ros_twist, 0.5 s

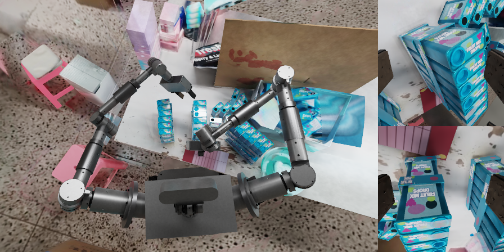R 231 -65 232, 26 15 -96, 6 98 17, 78. L 515 -35 238, -22 -52 -83, -33 -76 56, 78. Camera -4 -3 1340, 29 -2 -96, -8 -100 0

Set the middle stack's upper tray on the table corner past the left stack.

right_twist: {linear: {x: 0.000, y: 0.000, z: 0.000}, angular: {x: 0.00, y: 0.00, z: 0.00}}
right_gripper: {position: 0.078}
left_twist: {linear: {x: 0.055, y: -0.058, z: -0.064}, angular: {x: 0.13, y: 0.22, z: 0.47}}
left_gripper: {position: 0.078}
